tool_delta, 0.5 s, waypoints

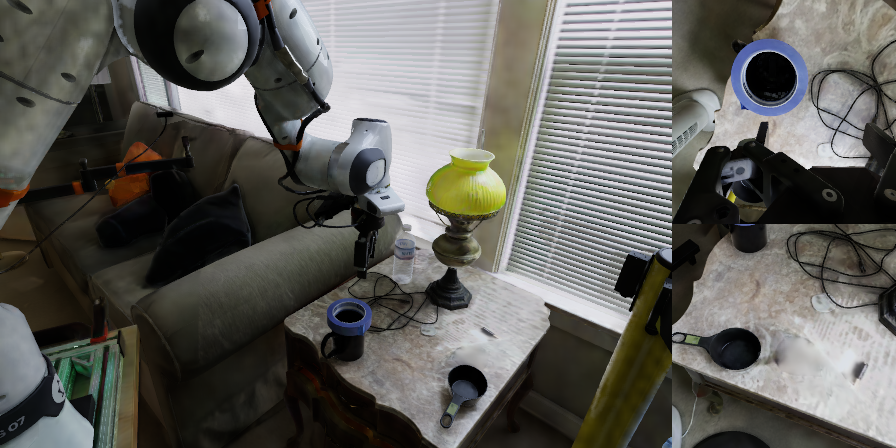R 73 494 757, 1 100 -1, 28 0 96, 89. Camera 717, 0 45 89, 100 0 0

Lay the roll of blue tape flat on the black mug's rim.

R502498498500500500499
